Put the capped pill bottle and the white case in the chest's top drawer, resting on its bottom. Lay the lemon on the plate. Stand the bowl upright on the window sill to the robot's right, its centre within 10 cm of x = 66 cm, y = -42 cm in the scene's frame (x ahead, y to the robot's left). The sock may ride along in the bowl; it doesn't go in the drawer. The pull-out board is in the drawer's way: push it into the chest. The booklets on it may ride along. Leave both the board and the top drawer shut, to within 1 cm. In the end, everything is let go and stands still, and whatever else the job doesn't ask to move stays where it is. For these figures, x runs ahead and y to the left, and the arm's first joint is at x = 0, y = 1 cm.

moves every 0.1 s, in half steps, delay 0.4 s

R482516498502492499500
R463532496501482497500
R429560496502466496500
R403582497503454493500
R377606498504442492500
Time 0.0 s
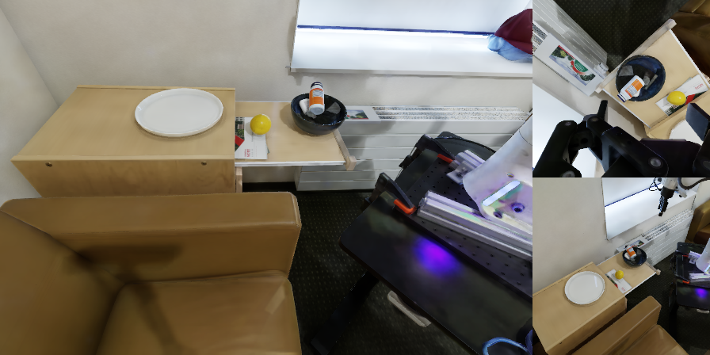C546 R589528425481598507435493424084e657439318

R362620498503436491500
R354628499503430491500
R351630503502428489500
R349628510504428488500
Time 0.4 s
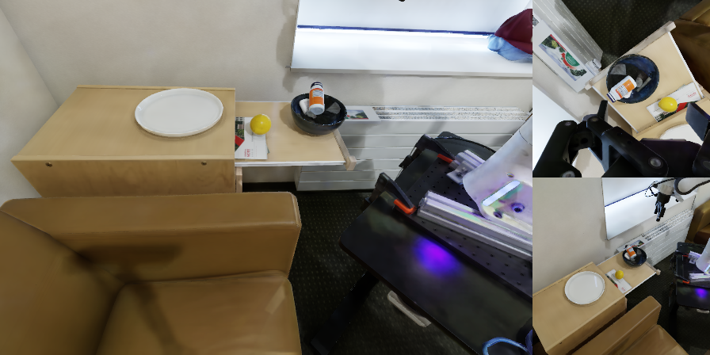C546 R580535423483598505448495415084e653437324

R345628515505428489500
R342630517505428489500
R341632516505428489500
R339632514506428488500
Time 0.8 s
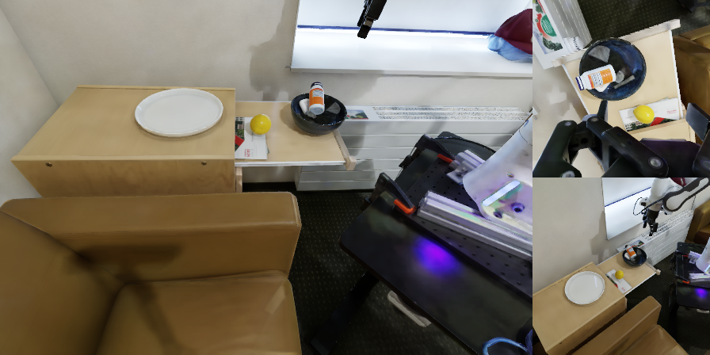C546 R560553420486599501479498402084e638434340

R338632515505428489500
R345624515503432491500
R352618515504438492500
R378596517504448495500
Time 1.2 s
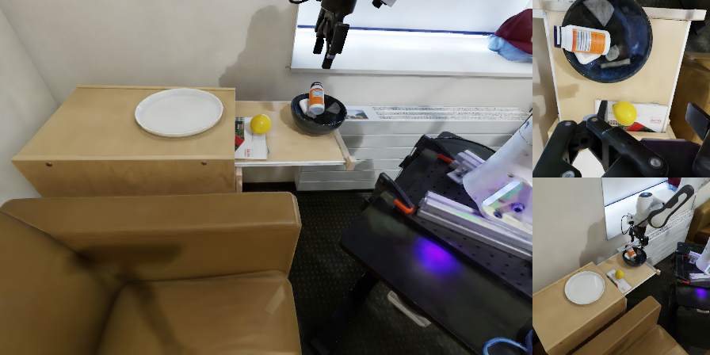C546 R539571419492600499515500401084e613438352

R397578516503458498500
R419558517503466498500
R432544518503470498500
R453528516503478498500
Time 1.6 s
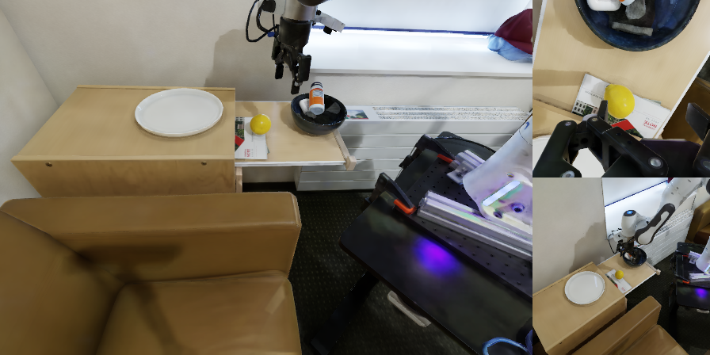C546 R519589417498600499546500411084e591448360

R468514513502486499500
R481504511500492500500
R489498508500494500500
R492496506
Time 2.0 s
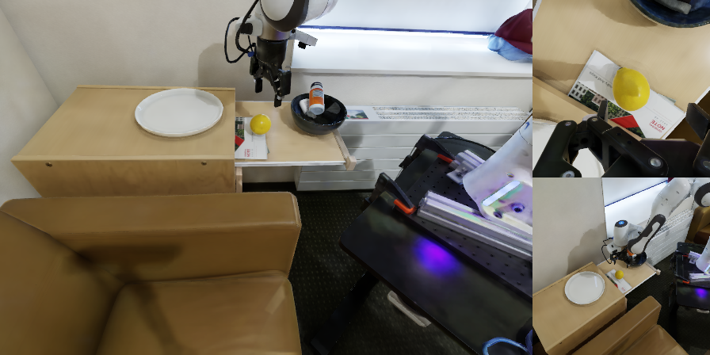C546 R508598418500600499560500420084e581457364

R493496505
R495498503
hold
hold
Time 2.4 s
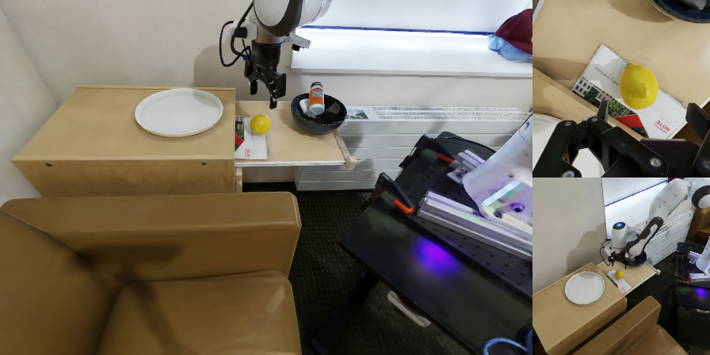C546 R506600419500600500562500422084e579460365

hold
hold
hold
hold
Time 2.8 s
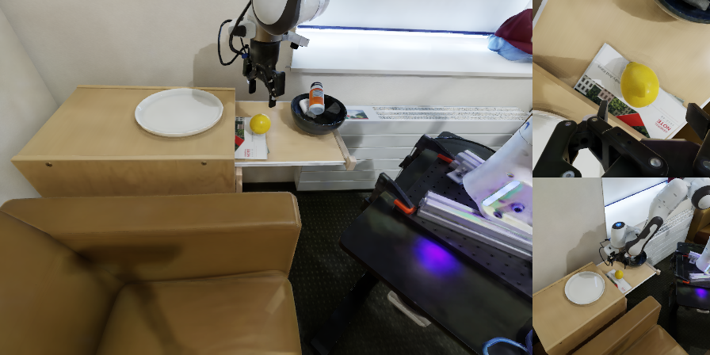C546 R505599419500600500563500423084e579460365

hold
hold
R501520502
R501542502
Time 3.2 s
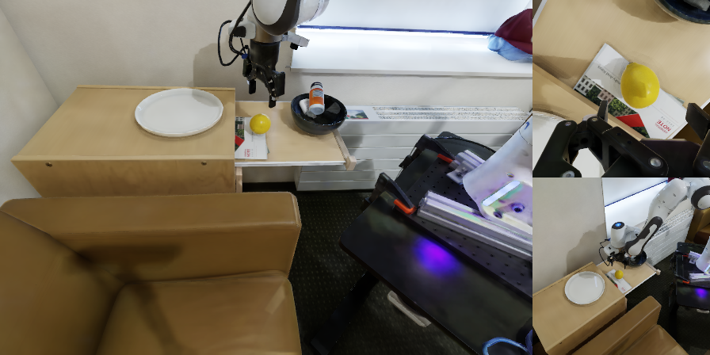C546 R505600419500600500564500423084e578460365

R501574502
R497598507
R493598507
R490590510
R487568509
R487548509503500505500
R487528509503500505500
